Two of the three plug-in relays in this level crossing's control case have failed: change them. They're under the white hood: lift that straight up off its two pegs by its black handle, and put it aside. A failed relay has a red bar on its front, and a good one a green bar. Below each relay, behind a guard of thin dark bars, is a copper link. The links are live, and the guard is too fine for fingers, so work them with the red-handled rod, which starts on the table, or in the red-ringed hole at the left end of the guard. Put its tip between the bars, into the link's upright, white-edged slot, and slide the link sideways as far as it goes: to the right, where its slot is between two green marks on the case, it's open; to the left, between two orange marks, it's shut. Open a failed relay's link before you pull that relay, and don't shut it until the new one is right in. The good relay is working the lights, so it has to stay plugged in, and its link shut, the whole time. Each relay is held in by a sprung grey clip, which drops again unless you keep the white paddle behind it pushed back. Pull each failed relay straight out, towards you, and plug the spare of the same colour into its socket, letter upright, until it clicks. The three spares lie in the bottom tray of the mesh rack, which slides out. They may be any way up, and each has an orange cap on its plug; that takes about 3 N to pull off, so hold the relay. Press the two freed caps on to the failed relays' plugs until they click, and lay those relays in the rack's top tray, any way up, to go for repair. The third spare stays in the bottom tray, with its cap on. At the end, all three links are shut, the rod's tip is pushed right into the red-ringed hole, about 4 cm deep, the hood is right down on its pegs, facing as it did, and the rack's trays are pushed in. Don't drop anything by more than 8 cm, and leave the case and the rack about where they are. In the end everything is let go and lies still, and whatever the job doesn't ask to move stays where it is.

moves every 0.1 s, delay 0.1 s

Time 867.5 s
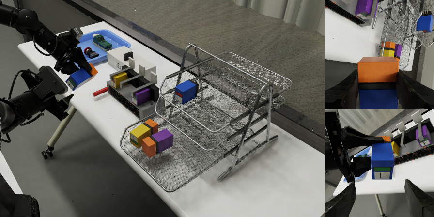C537 R431625436532525591565564460063 L444627455572564476555424465046

hold
R505502510501502501500
R509502518502502501500
R508500518502502502500
R507494518504502503493
R507493516503501503493
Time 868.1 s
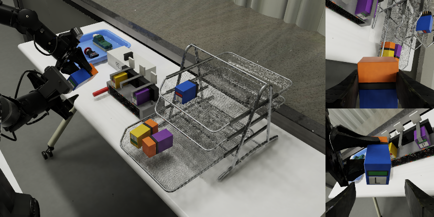C537 R434627440534525590565563458062 L444627455573564475556424466046

R507493515503501503500
R505494513503500503500
R503494512503500503500
R503493511502500503500
